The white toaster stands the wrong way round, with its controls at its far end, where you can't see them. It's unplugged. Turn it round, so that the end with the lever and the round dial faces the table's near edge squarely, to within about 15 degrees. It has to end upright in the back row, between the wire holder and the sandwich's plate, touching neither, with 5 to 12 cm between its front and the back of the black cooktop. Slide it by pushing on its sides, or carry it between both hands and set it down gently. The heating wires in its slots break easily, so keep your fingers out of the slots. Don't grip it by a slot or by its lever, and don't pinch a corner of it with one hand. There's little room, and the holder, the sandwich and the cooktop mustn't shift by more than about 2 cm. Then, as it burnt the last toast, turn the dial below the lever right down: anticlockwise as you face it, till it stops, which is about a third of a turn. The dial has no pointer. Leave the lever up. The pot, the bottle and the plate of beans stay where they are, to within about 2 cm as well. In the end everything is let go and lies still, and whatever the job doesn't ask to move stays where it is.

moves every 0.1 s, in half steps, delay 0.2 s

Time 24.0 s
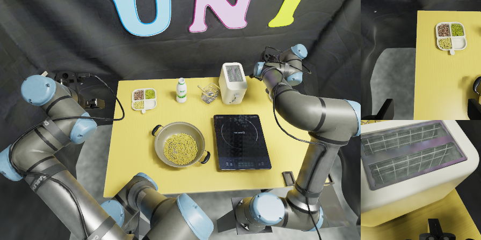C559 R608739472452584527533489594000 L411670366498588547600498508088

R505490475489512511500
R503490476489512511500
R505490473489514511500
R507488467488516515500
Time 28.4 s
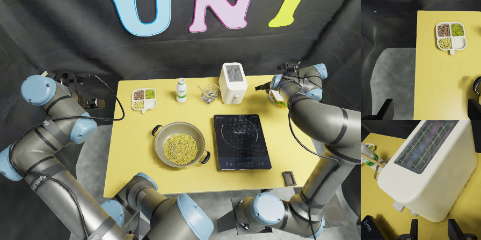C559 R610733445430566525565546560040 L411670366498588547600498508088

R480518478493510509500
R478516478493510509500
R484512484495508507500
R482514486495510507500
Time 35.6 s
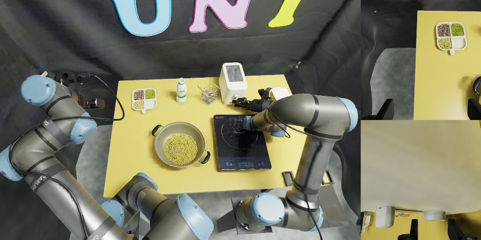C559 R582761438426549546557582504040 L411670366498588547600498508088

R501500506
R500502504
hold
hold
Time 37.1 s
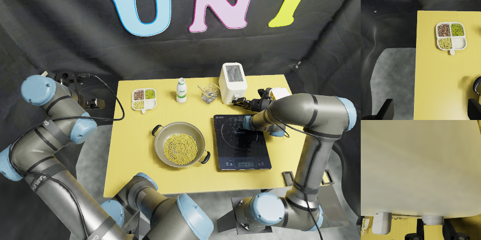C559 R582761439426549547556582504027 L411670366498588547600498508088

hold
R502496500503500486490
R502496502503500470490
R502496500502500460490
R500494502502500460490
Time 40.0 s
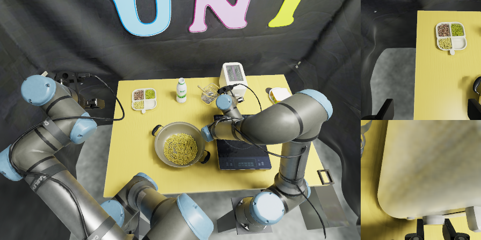C559 R585761439544571555583444505027 L411670366498588547600498508088

R500502502502500462490
R500500500504500461490
R500502500503498470490
R498502500502498480490
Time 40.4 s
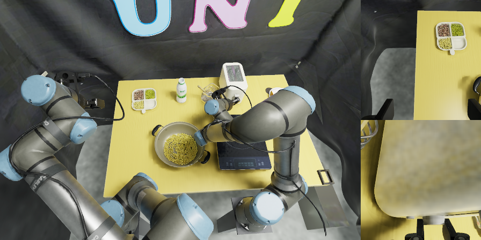C559 R585761440560557555567426504027 L411670366498588547600498508088

R500502500501500488490
R498502500501500488490
R498502500501500488490
R498502500499500488490
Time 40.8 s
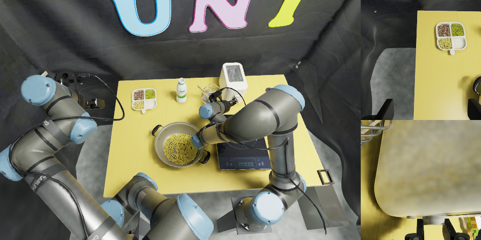C559 R586761440567548556556418504027 L411670366498588547600498508088

R498502500499500488490
R498502500501500488490
R500500500500500500490
R500500500500500500490
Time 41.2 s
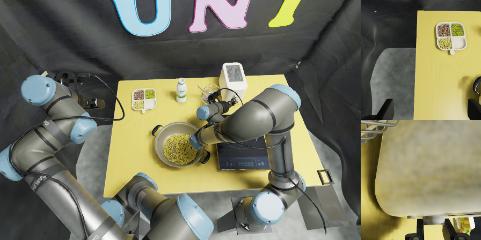C559 R586761440571543556550414503027 L411670366498588547600498508088

R500498498
hold
hold
hold
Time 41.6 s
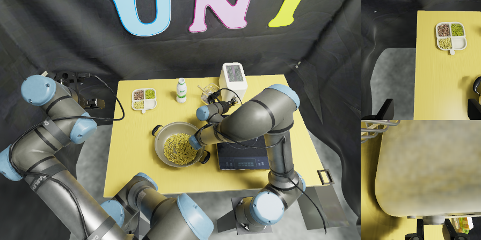C559 R586761440571542556549413503027 L411670366498588547600498508088

hold
R500498500500500500514
R500500500500500500511
R500500500500500500511
R500500500500500500505
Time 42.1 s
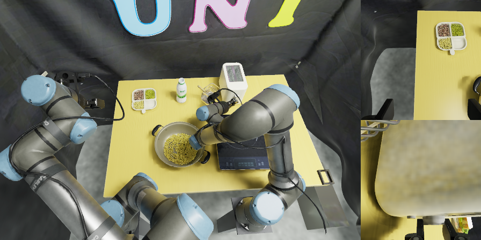C559 R586761440571542556549413503030 L411670366498588547600498508088

hold
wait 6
R491492493
R480484486
R479472476501500506500
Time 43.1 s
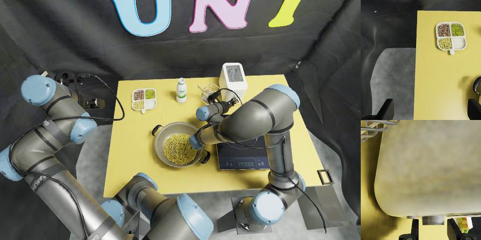C559 R586761439571542556549413503038 L411670366498588547600498508088

R487466473499500512500
R497454468498500522500
R500450466497500528500
R504432461498500536500
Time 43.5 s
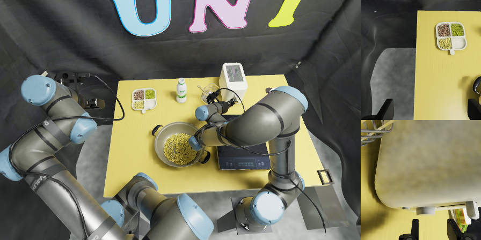C559 R583756435569546556554416503038 L411670366498588547600498508088

R508418461498500540500
R508400461498500542500
R510394461496500543500
R510386461496500543500
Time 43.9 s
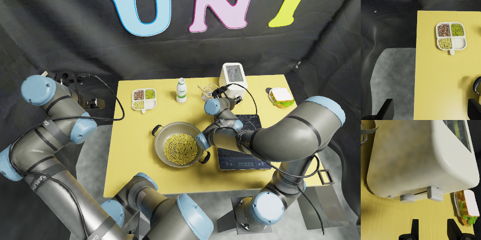C559 R583743428556561556571430505038 L411670366498588547600498508088

R510384463496500543500
R506426477499500528500
R505468491499500512500
hold
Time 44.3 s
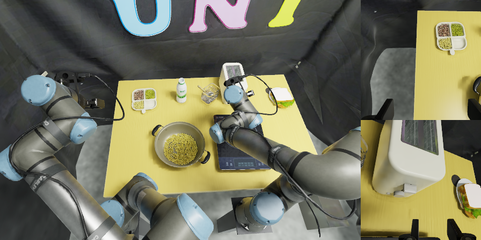C559 R585723421538575554587452506038 L411670366498588547600498508088

hold
hold
hold
hold
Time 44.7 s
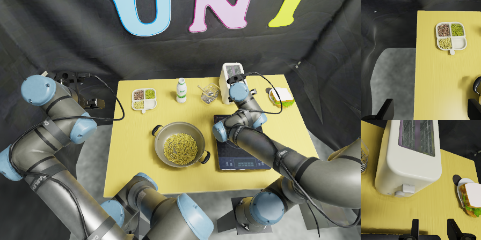C559 R585721421536576554589454506038 L411670366498588547600498508088

hold
hold
hold
hold
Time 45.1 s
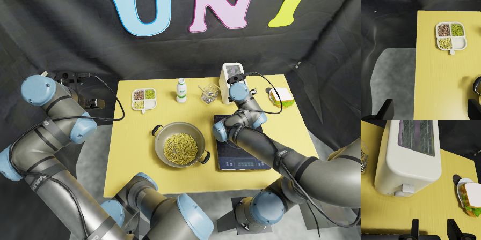C559 R585721421536576554589454506038 L411670366498588547600498508088

hold
hold
hold
hold
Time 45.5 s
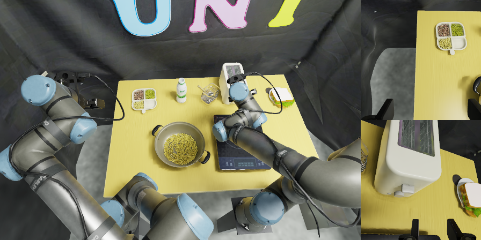C559 R585721421536576554589454506038 L411670366498588547600498508088

hold
hold
hold
hold
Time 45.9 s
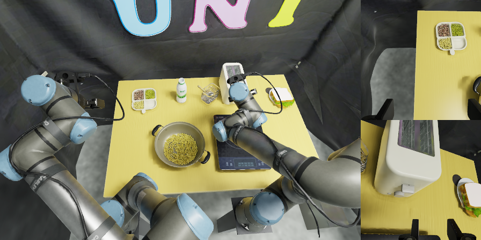C559 R585721421536576554589454506038 L411670366498588547600498508088

done
